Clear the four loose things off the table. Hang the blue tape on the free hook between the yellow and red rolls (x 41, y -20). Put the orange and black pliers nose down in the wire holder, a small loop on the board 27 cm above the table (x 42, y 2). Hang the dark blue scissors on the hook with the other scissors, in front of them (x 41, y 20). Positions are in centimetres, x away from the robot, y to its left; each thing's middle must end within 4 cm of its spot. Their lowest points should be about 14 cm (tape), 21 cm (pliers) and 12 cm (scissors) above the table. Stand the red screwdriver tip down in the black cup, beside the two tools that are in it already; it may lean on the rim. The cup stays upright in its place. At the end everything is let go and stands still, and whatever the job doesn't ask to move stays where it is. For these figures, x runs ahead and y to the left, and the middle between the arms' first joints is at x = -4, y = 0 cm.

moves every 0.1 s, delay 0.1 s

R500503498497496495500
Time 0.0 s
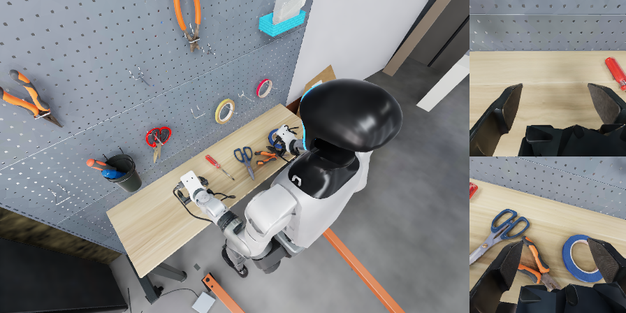C556 R540682393442550564563479575082e593649329 L454688343446553565577501564082e509654282

R501506497493492489500
R501508495491489485493
R501509495491489485493
R502510494491489484492
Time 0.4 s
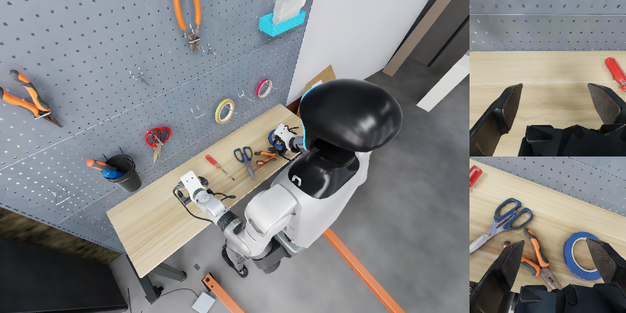C556 R540684392443563553551478583076e593648335 L454688343446553565577501564082e509654282

R503510494491489484495
R503509495490489484494
R504510495490489484495
R505511495490489484494
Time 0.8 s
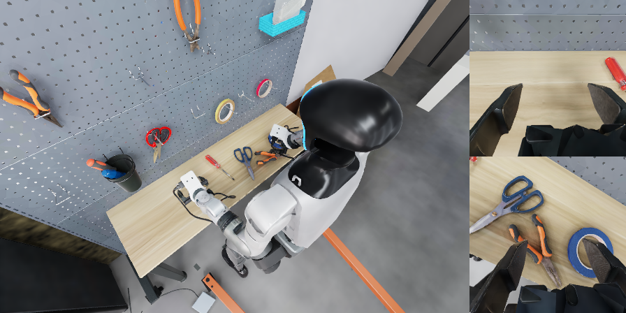C556 R540687390448578536534480592068e593646344 L454688343446553565577501564082e509654282

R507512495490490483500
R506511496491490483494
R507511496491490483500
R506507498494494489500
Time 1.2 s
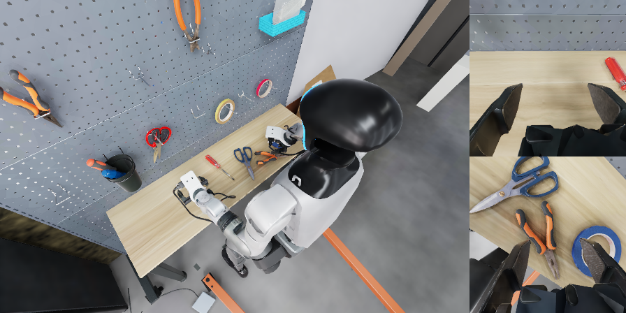C556 R540690387460589520517486598061e591642353 L454688343446553565577501564082e509654282

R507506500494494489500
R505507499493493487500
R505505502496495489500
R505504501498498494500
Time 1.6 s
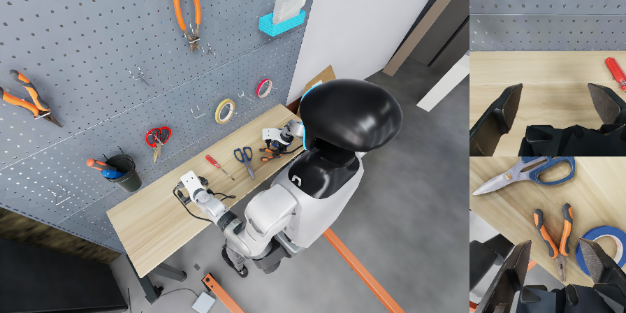C556 R541693386470595509506492600061e588640359 L454688343446553565577501564082e509654282

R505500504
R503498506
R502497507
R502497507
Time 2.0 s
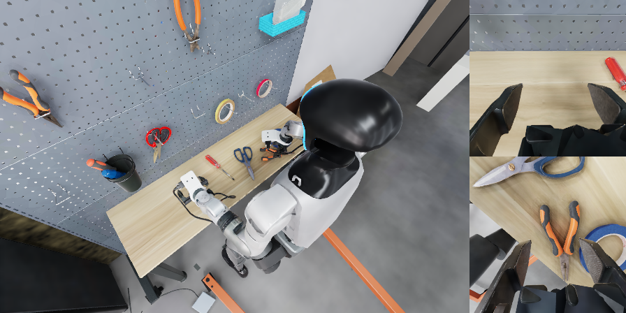C556 R542693385472596508505493600061e587639360 L454688343446553565577501564082e509654282

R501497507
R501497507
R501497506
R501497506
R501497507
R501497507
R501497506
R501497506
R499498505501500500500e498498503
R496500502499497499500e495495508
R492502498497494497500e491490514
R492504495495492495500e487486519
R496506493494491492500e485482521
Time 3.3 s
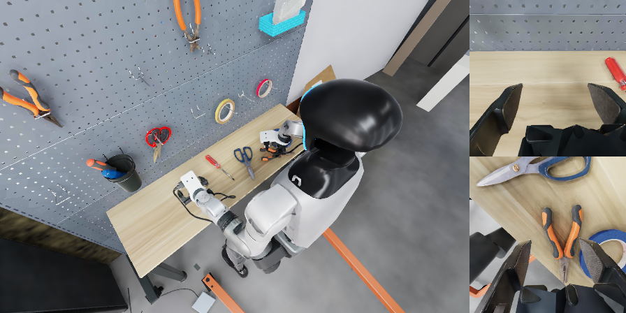C556 R539694384474597503497496600061e585636363 L454688343446553565577501564082e509654282

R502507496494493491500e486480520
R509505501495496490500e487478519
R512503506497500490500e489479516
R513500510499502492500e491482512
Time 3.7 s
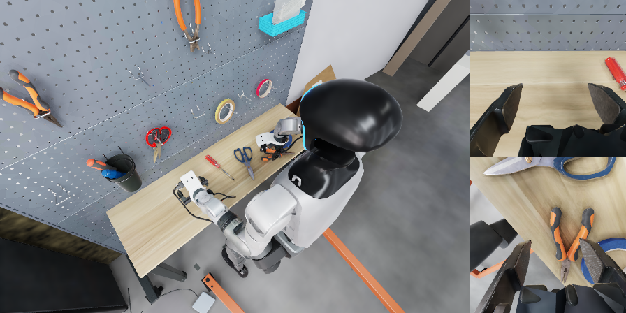C556 R541696383486599496488502599061e580631370 L454688343446553565577501564082e509654282

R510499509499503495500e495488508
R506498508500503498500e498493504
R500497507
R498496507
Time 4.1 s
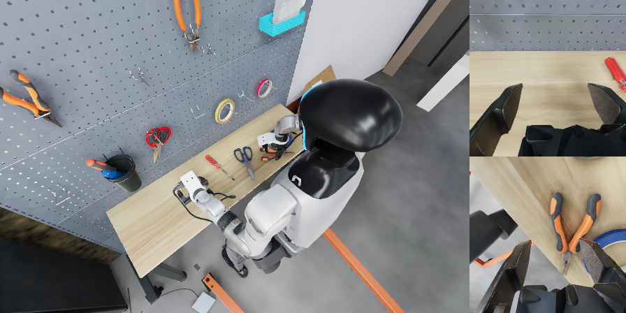C556 R544697383491599494489505599061e579627372 L454688343446553565577501564082e509654282

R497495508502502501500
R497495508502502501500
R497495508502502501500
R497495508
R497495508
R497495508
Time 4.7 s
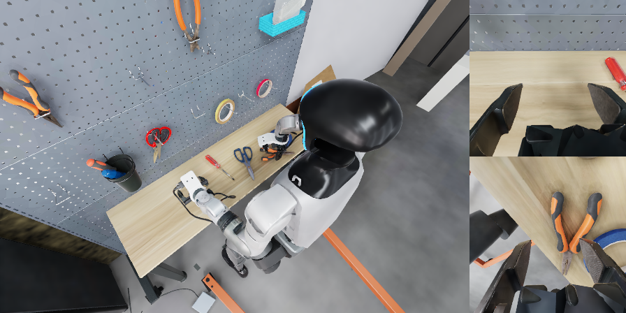C556 R544697383491599494490505599061e579627372 L454688343446553565577501564082e509654282

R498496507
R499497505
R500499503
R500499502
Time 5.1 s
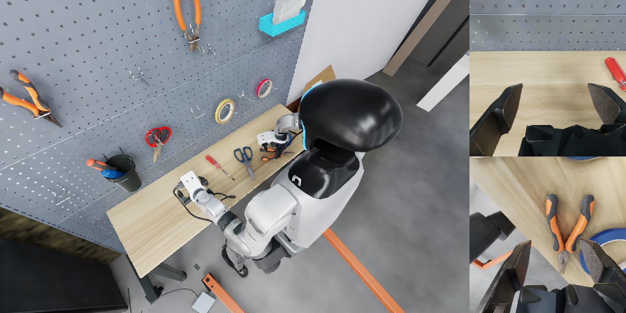C556 R544696385491599496491503600061e579627372 L454688343446553565577501564082e509654282

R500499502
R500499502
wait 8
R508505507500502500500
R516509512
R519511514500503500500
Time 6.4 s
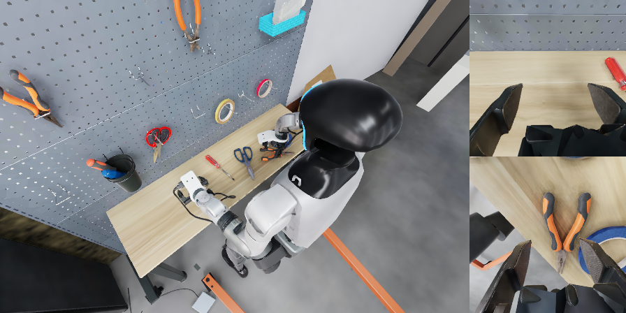C556 R545697387489599495494504600061e579627372 L454688343446553565577501564082e509654282

R514514509
R508516505
R506516503
R505513500
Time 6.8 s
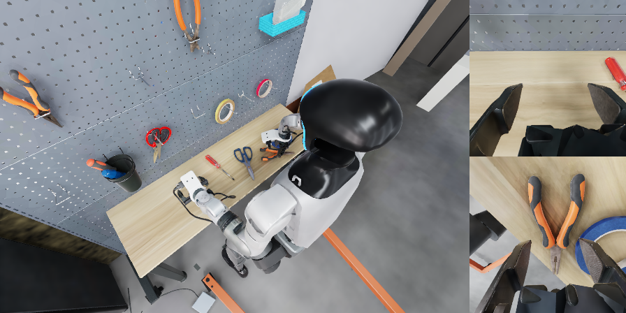C556 R548701390489599496495503600061e580628371 L454688343446553565577501564082e509654282

R505511500
R503511498
R503511498
R504510499
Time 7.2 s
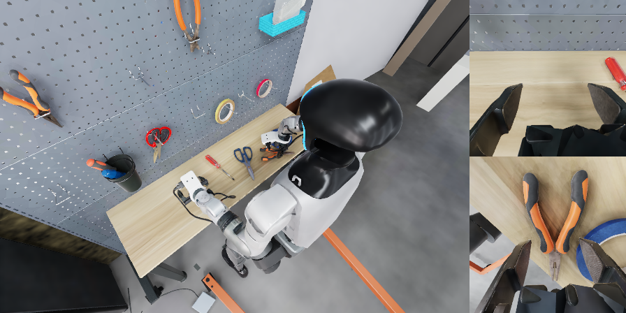C556 R548704390489599496495503600061e578630370 L454688343446553565577501564082e509654282

R504510499
R503508498
R504507498
R504505497500500498460
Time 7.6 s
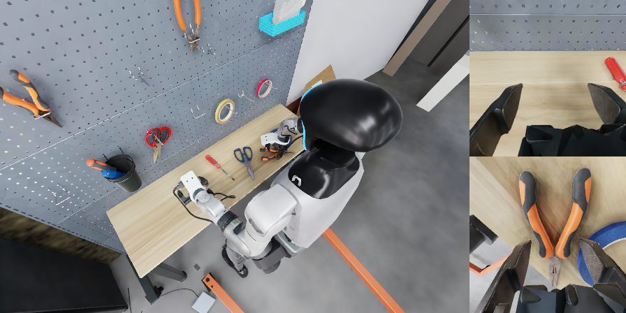C556 R548706390489599496496503600061e577631370 L454688343446553565577501564082e509654282

R504504497500500498460
R504503497500500498460
R503503497500499499462
R503503497500499499462
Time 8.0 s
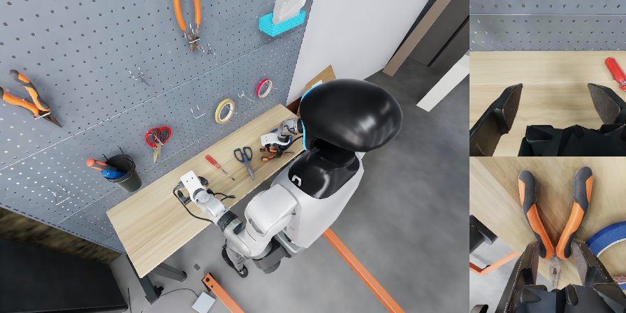C556 R548706390489599496496503600039e577631370 L454688343446553565577501564082e509654282

R503503497499499499462
R503503497
R504503498
R503503498
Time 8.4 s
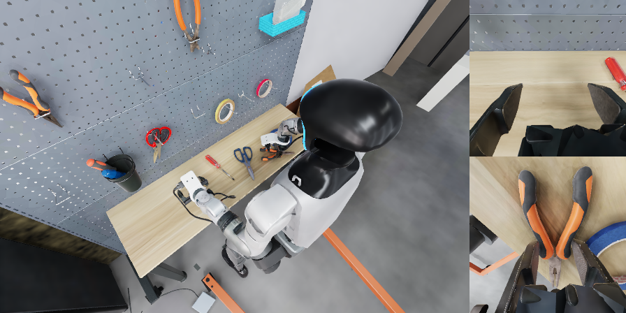C556 R548706390488599496496504600039e577631370 L454688343446553565577501564082e509654282

R503503498
R503503498
R503503498
R503503498
R503503497
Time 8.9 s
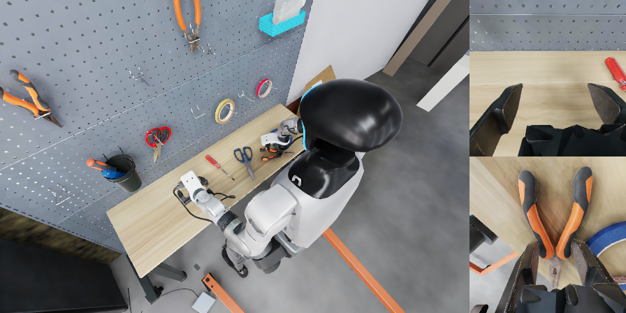C556 R548706390488599496496504600039e578631370 L454688343446553565577501564082e509654282

R503503497
R503503497
R503503497
R503503497
R503503497
R501489495501501500490
R500475493502502502490
R486465492504505509490
R468461494506507517490
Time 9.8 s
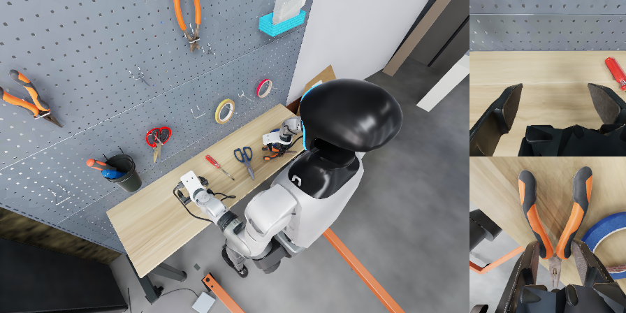C556 R549700389487599500498499600039e582629370 L454688343446553565577501564082e509654282

R459461492507509520490
R457458495508510521490
R456457495508510522490
R456457495508510522490
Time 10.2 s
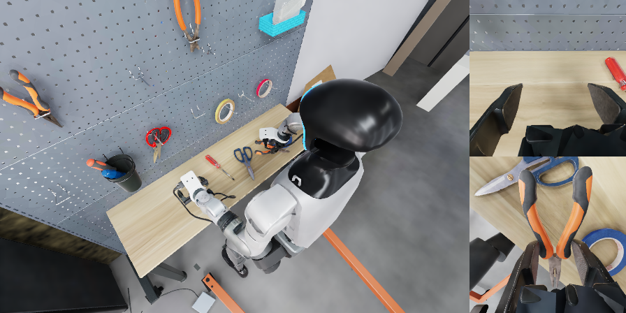C556 R536689386467594512510491599039e586630369 L454688343446553565577501564082e509654282

R453455493509509522490
R455454494509510521490
R458455494509510521490
R460454495509510521490
